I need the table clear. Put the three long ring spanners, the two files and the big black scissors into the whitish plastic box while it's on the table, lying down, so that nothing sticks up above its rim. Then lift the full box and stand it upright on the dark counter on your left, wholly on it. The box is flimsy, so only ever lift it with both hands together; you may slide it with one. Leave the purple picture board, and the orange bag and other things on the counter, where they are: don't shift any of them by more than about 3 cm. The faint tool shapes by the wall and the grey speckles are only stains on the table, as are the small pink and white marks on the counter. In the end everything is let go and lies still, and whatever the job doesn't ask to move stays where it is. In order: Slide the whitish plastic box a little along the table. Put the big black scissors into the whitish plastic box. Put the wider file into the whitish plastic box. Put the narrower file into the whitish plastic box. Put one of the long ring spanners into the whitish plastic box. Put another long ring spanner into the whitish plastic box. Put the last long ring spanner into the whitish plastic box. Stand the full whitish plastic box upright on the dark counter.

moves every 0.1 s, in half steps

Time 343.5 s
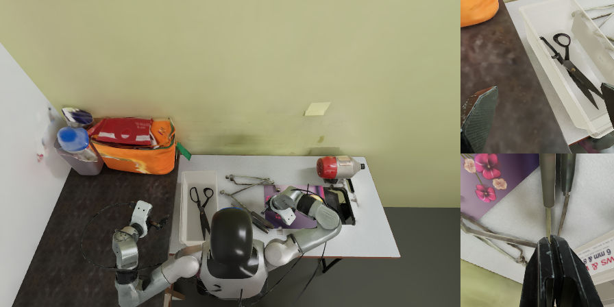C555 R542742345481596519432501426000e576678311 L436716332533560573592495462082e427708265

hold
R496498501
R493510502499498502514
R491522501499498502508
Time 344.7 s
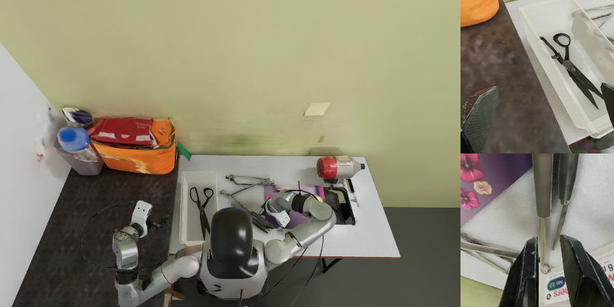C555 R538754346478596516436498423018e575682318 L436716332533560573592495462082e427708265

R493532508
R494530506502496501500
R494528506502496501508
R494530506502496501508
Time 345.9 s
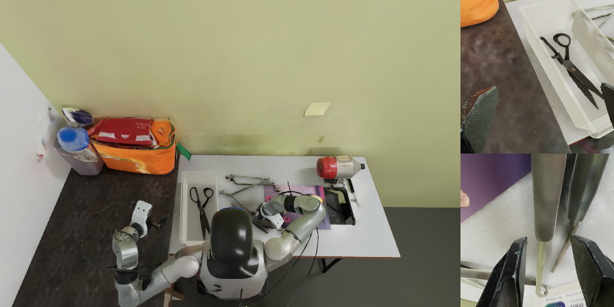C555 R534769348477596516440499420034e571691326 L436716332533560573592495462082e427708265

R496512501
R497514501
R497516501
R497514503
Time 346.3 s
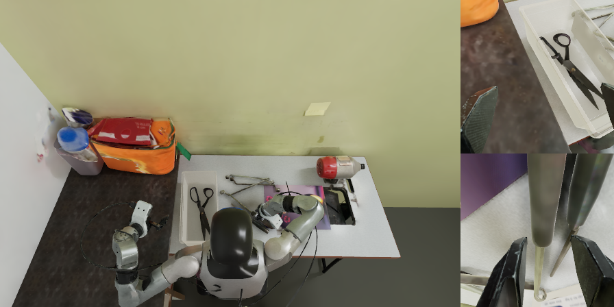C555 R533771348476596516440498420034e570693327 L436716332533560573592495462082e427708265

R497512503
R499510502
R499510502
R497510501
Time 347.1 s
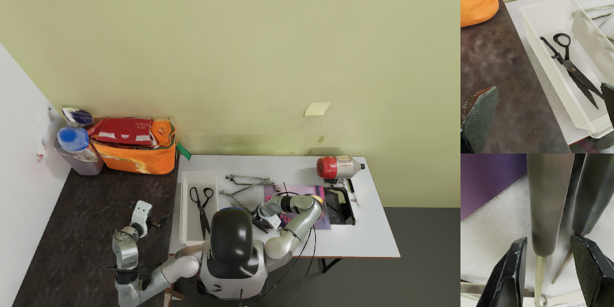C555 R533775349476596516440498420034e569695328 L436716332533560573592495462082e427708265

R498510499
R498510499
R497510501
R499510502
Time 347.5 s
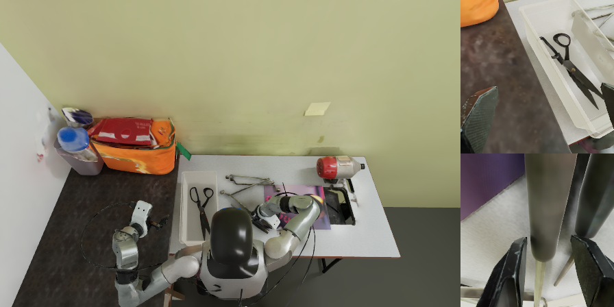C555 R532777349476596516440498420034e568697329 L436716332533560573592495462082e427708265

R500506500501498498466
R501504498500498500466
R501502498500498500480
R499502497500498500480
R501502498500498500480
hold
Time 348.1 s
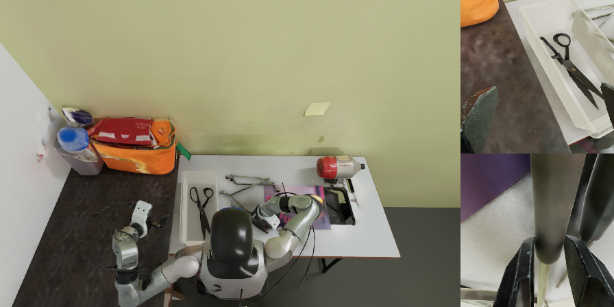C555 R532777349476596516440499420021e568697329 L436716332533560573592495462082e427708265

hold
hold
hold
R501486498
R501472498
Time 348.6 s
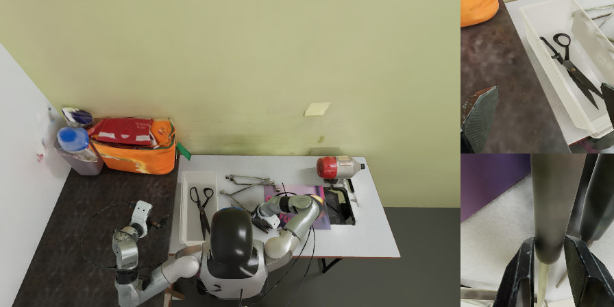C555 R533776350477596517441499420021e568696329 L436716332533560573592495462082e427708265

R501434496
R498404493
R495386488497514501490
R493384481495526503490
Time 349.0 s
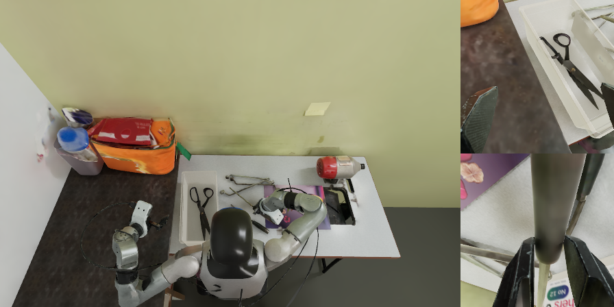C555 R533759351478596520437502423021e571685324 L436716332533560573592495462082e427708265

R496386480493536502490
R497384482493540502490
R495428484493526502490
R496470486492512504490
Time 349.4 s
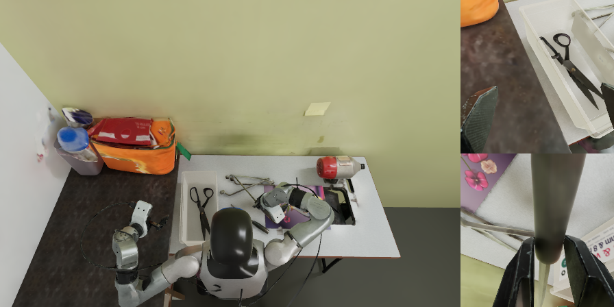C555 R533743349482596522424500435021e572677318 L436716332533560573592495462082e427708265

R498496493
R497494501
R496496501
R496496501
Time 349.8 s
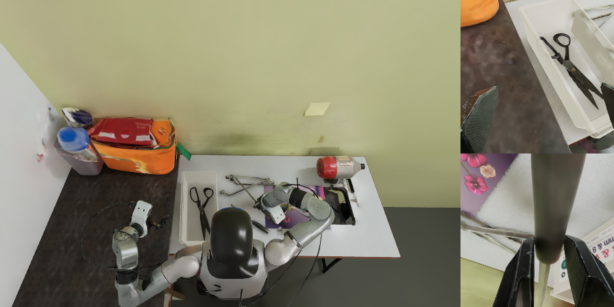C555 R533743348482596521423499436021e572677318 L436716332533560573592495462082e427708265

R497496501
hold
hold
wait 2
R493498502e497500501
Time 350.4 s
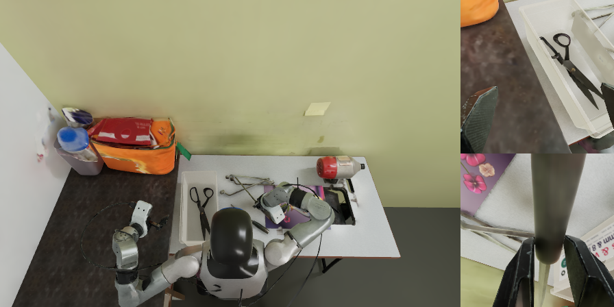C555 R533742348481596521423499436021e571677318 L436716332533560573592495462082e427708265

R479496508503502505490e491498510
R456494514503502509490e481496519
R430490522504504516490e472494529
R411486529504506522490e461494538
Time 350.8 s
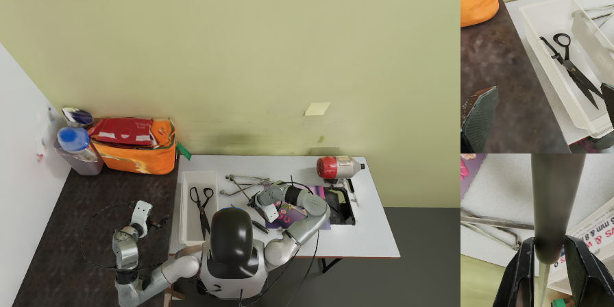C555 R524742351476595522423495437021e568676322 L436716332533560573592495462082e427708265

R394480532504510526490e452494540
R381478534504514528490e443496543
R369478531503520530490e432498544
R365478529501526532490e425500540
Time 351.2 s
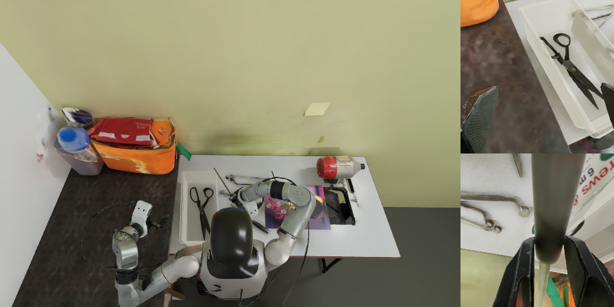C555 R503740355464590525420484442021e557676330 L436716332533560573592495462082e427708265

R367482524497530530490e420504534
R373486519496534528490e414506528
R381492513495538524490e412510521
R393500507492540519490e412514513
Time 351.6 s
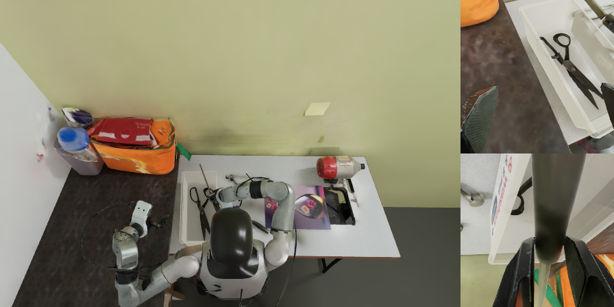C555 R483740355457586527415472455021e543677335 L436716332533560573592495462082e427708265

R408508501490542514490e417516506
R424514495489544509490e421518499
R440520490490542505490e427518492
R456524486491540501490e436518489
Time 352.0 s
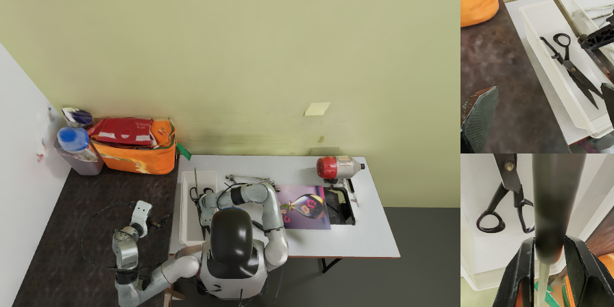C555 R468745352460586530409465477021e527681335 L436716332533560573592495462082e427708265

R469522486492534498490e445516487
R479520487494530498490e456514486
R486514491496524499490e468510488
R492506498498516499490e481506492
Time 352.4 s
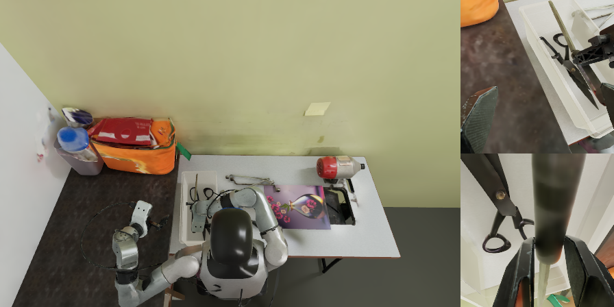C555 R463750347467589531406467496021e518685333 L436716332533560573592495462082e427708265

R496498505502508501490e493502496
R498494508
R498494506
R499494504
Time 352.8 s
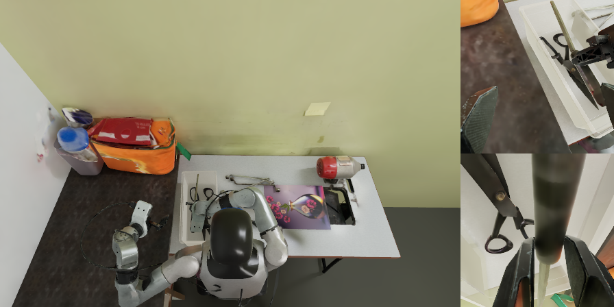C555 R463750347468589532406467498021e517685333 L436716332533560573592495462082e427708265

R499496504
R499496502
R499496502
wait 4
R499512502
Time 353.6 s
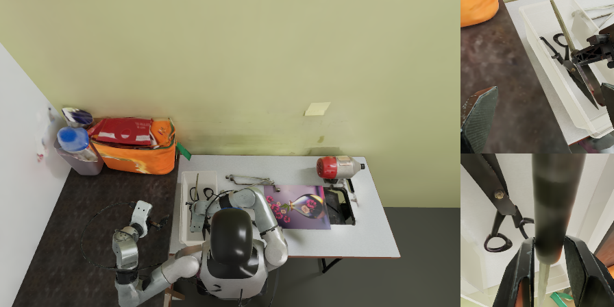C555 R463750347468589532406467498021e517685333 L436716332533560573592495462082e427708265

R499524502
R501534503
R501536504
R501536504
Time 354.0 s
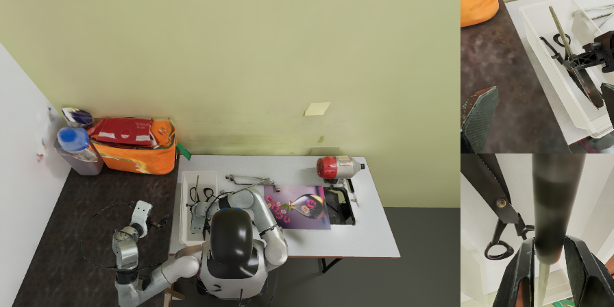C555 R463755347468589532406467498021e516688333 L436716332533560573592495462082e427708265

R501536504
R501536504
R501536504
R501536504
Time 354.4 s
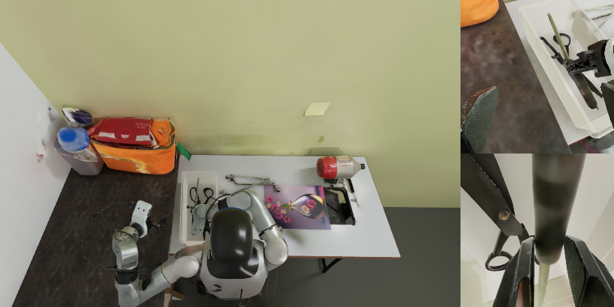C555 R463760347468589532406467498021e515692333 L436716332533560573592495462082e427708265

R501536504
R501536504
R501536503
R501536503
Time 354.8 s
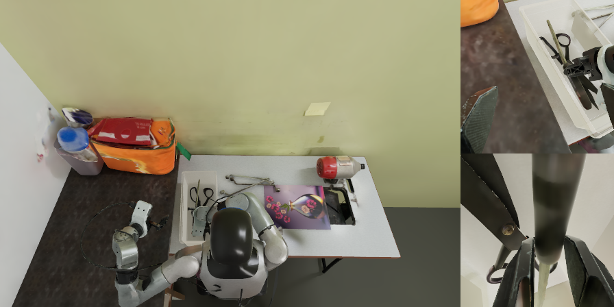C555 R463766348468589532406466498021e514696333 L436716332533560573592495462082e427708265

R499534502
R499524502
R501518498
R501510498501500498514
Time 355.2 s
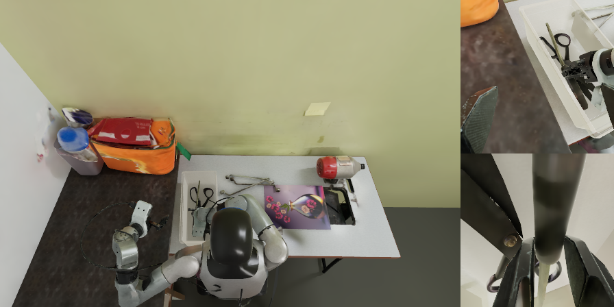C555 R463770348468589533406466498022e513699332 L436716332533560573592495462082e427708265

R501508496499500497512
R501506496499500497509
R502508494
R502508494
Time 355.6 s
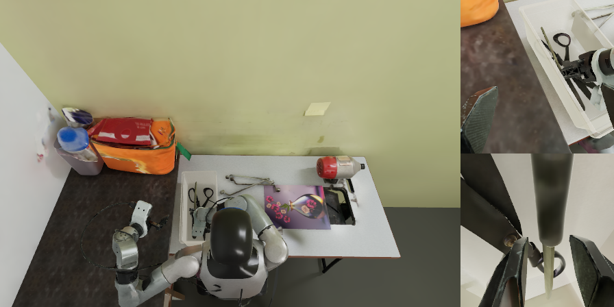C555 R463770349468589534406466499032e513700332 L436716332533560573592495462082e427708265

R502508492
R504464495
R506420495
R518398491
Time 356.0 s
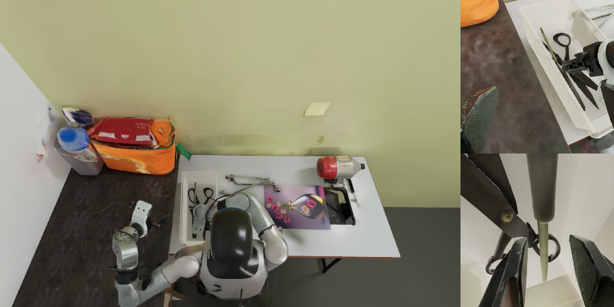C555 R463764350469588535405467497032e514695333 L436716332533560573592495462082e427708265

R530404484
R556418482
R571426480
R586434480
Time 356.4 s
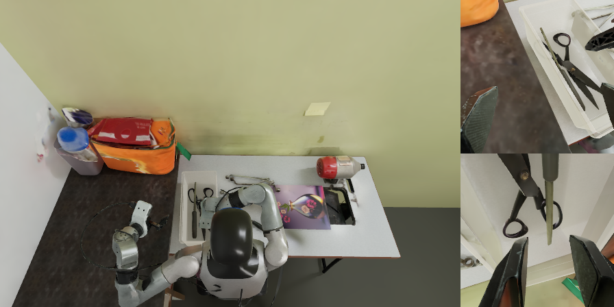C555 R474745350469588535406467499032e527679334 L436716332533560573592495462082e427708265

R590436480496496499500
R558464480496494499500
R523490480495494496500
R502506486497496497500
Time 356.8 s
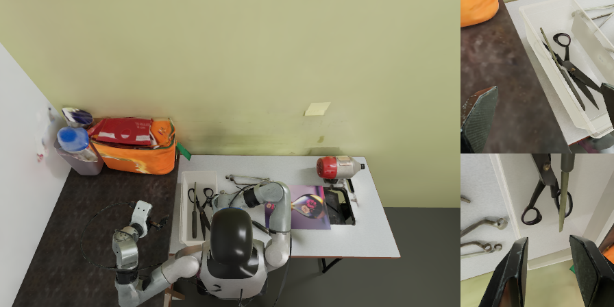C555 R484738349469589533406467498032e537673332 L436716332533560573592495462082e427708265

R501502496
hold
hold
hold
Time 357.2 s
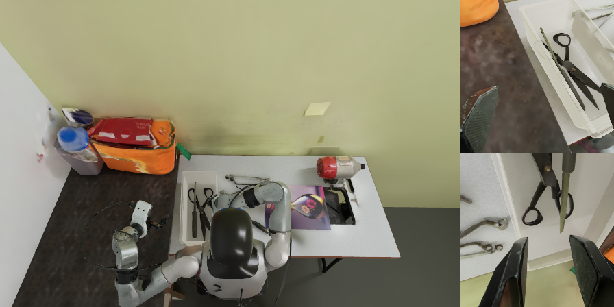C555 R484738348469589533405467498032e537673333 L436716332533560573592495462082e427708265

R499498497499498502500e502500501
R498498499501494503500e508502502
R496498499501490504500e513506504
R494496500503484509500e521510507
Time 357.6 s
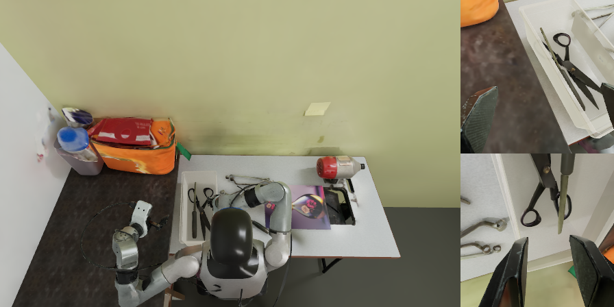C555 R484738348466589532406466496032e539673333 L436716332533560573592495462082e427708265

R494494500505478512500e529514507
R496494499507472513500e536518507
R499496496509468513500e540520506
R504498493511466512500e544522505
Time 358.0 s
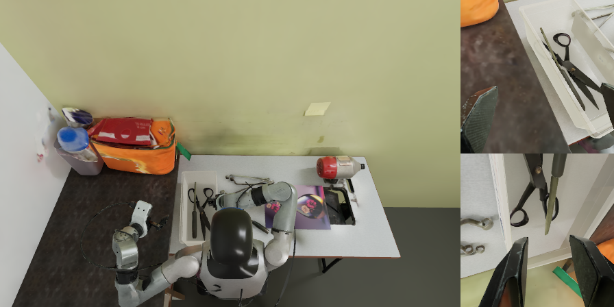C555 R484738348455585529411459482032e545676334 L436716332533560573592495462082e427708265

R509502490512462510500e547526502
R516506488514460509500e551528499
R525510487515460505500e552528495
R534516483516460501500e553528491
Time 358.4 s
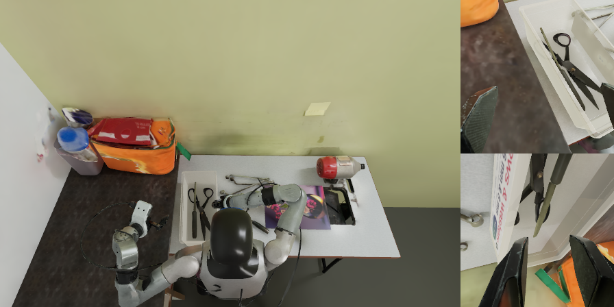C555 R487739348446581525418456464032e553681334 L436716332533560573592495462082e427708265

R544524480518460497500e554528487
R553532479517460493500e553528483
R562538477516460488500e551528478
R570544476516462482500e549526476
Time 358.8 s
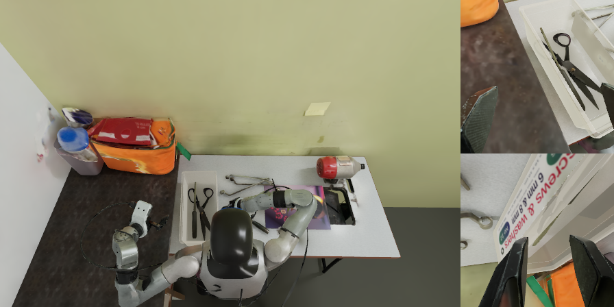C555 R498745345444581520427464442032e564686330 L436716332533560573592495462082e427708265

R579550476515466478500e546524472
R583552475514468475500e542520471
R587554477513470473500e539518468
R589552475509474469500e535516469
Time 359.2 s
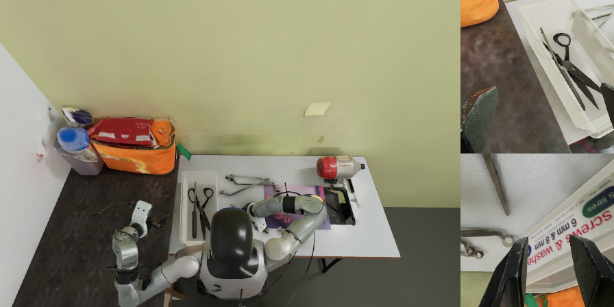C555 R512753343452586518432477430032e571689325 L436716332533560573592495462082e427708265

R589548475508478469500e530512470
R587542477506480468500e526510470
R580538479503482470500e521508473
R572532478502486473500e517506478
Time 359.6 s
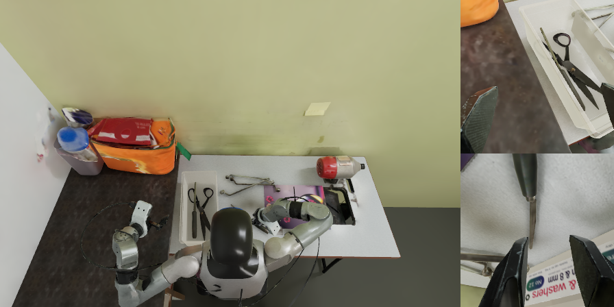C555 R529761339468593517438493422032e577691319 L436716332533560573592495462082e427708265

R560526483503488478500e515504479
R547520483499492483500e511504485
R530516484498494487500e507504492
R516506490500496494500e504500495
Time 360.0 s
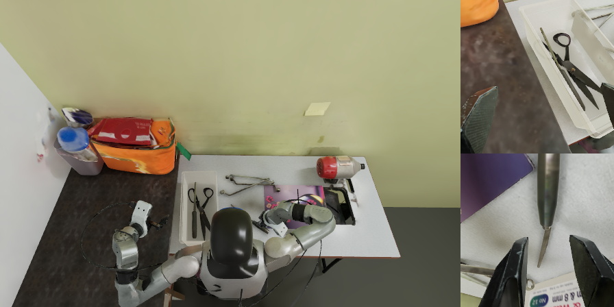C555 R536764338476596517440499420032e578692317 L436716332533560573592495462082e427708265

R507504492
R503504490
R500504492
R500504492
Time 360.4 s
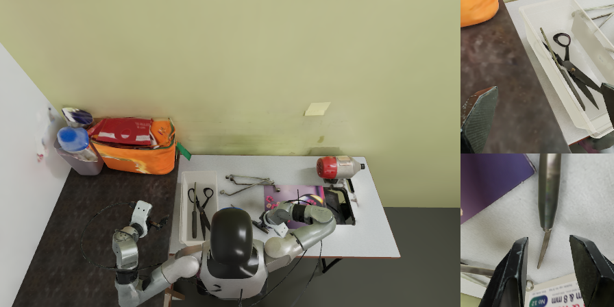C555 R537764337477596517441500419032e578692316 L436716332533560573592495462082e427708265

R500502494
R501502496
hold
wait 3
R497512501
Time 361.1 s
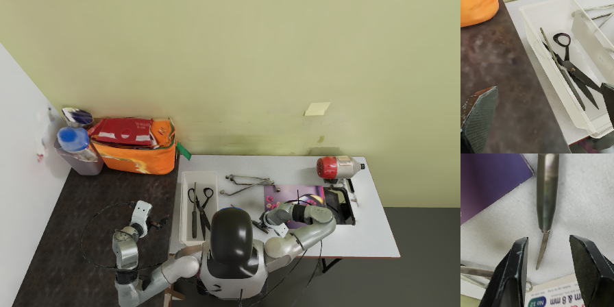C555 R537764337477596516441500419032e578692317 L436716332533560573592495462082e427708265

R497524503
R496532507
R496530511501502498500
R495528511
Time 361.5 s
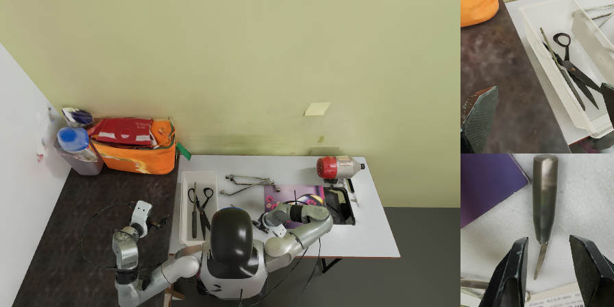C555 R536770337477596515441498419032e577696319 L436716332533560573592495462082e427708265

R495530511
R495530511
R495528511
R495526511
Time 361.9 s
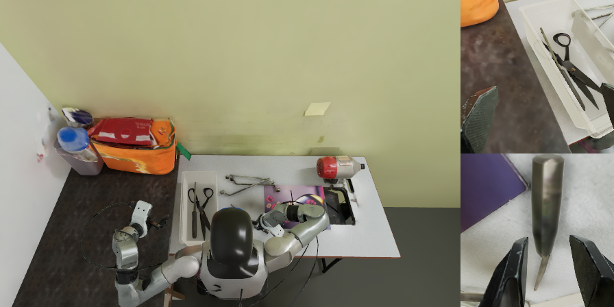C555 R534775337477596515441498419032e576699321 L436716332533560573592495462082e427708265

R495524511
R495516509502500501468
R498506506502500501468
R499500504502500501483
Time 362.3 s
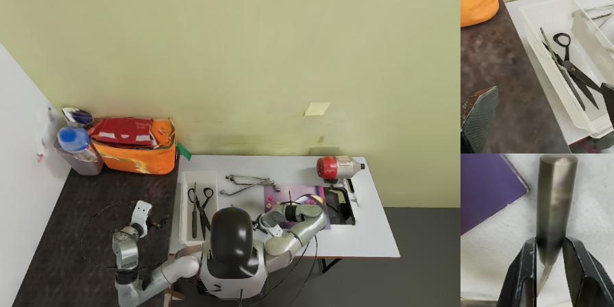C555 R534777338477596515441499419018e575701322 L436716332533560573592495462082e427708265

R499500502502500501483
R499500502500500500483
R499486502
R499472502
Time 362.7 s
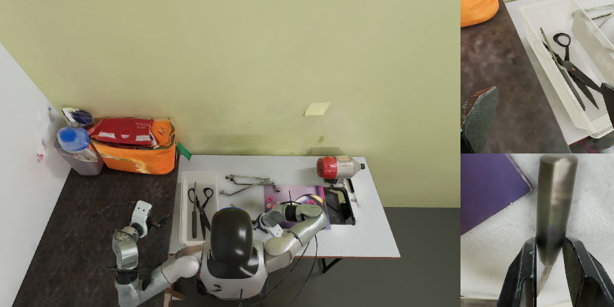C555 R534776339478596516441500419018e575700322 L436716332533560573592495462082e427708265

R499434497
R494404492
R493384489497514503490
R491384482495526503490
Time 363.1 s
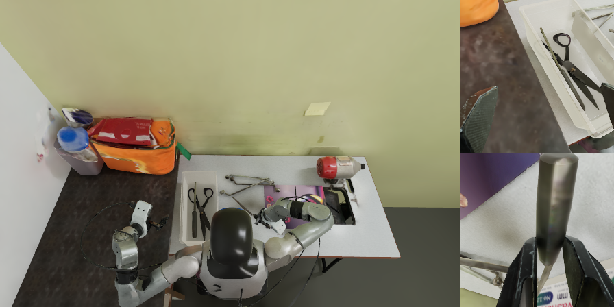C555 R535760340479596520437502423018e577690318 L436716332533560573592495462082e427708265

R493384481495536503490
R494384479493538502490
R493426481492524504490
R493470481491510503490
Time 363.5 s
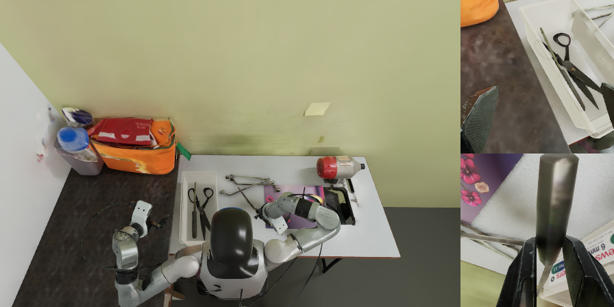C555 R535743339483596523424502435018e578682312 L436716332533560573592495462082e427708265

R496496492495502503490
R496496499
R497496501
R497496501
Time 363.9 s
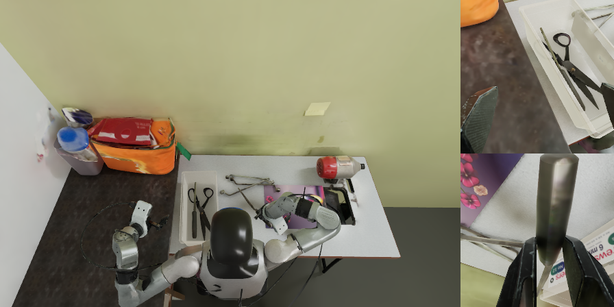C555 R535743338483596521424501435018e578682312 L436716332533560573592495462082e427708265

hold
hold
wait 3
R497500503e498500506
R486498510501502503490e494500513
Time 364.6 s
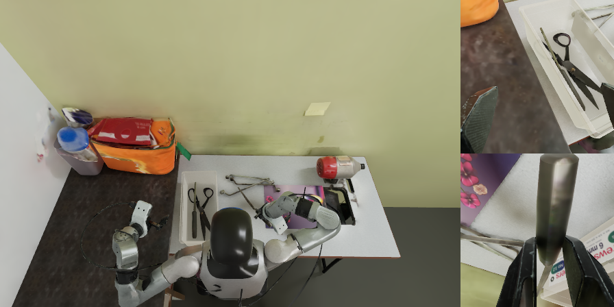C555 R534742338482596521423500436018e578682312 L436716332533560573592495462082e427708265

R473496521503504505490e487498523
R457492531503508509490e479498533
R445488542505510512490e472496542
R435486549507514513490e464496548
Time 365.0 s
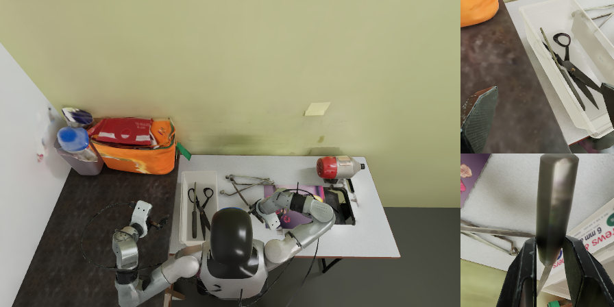C555 R526741343477595523422496438018e573681319 L436716332533560573592495462082e427708265

R425484554507518513490e454496553
R416486556506522514490e446498554
R409486556506524514490e435498553
R406486555505528512490e428498551
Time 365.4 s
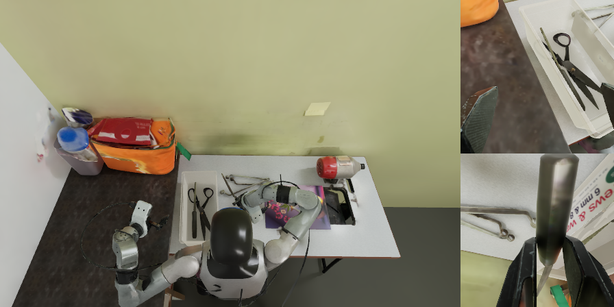C555 R510740351473592527417492445018e563681329 L436716332533560573592495462082e427708265

R406490548503532509490e419500546
R407494542504534508490e413500538
R410496535503536505490e410502529
R415500526501538503490e407504522
